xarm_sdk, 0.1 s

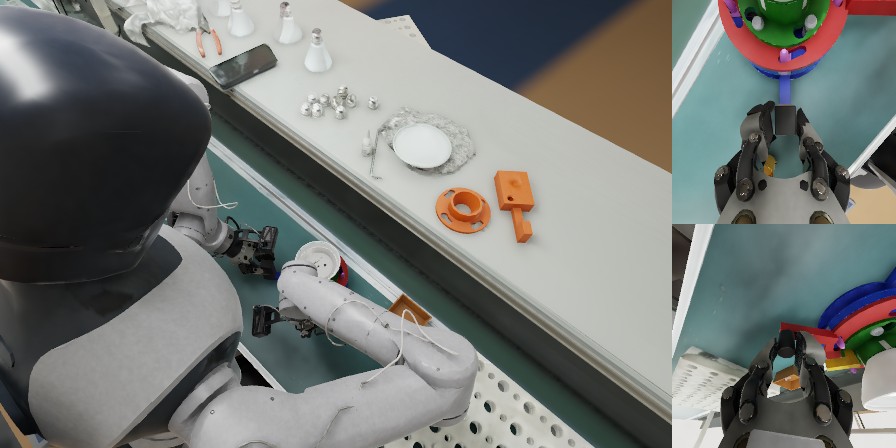R 234 -82 91, 0 0 -100, 70 71 0, 24. L 276 123 71, 35 -50 -79, -82 -58 0, 26. Camera 64 -334 1065, 38 35 -85, 68 -74 0
right.set_servo_cartesian([233.9, -82.1, 90.8, 179.7, 0.1, 135.5])
right.set_gripper_position(172)
left.set_servo_cartesian([276.0, 122.8, 71.4, 179.9, -37.8, -54.5])
left.set_gripper_position(184)

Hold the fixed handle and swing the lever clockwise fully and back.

right.set_servo_cartesian([232.6, -82.6, 90.3, 179.9, 0.1, 135.5])
right.set_gripper_position(0)
left.set_gripper_position(0)
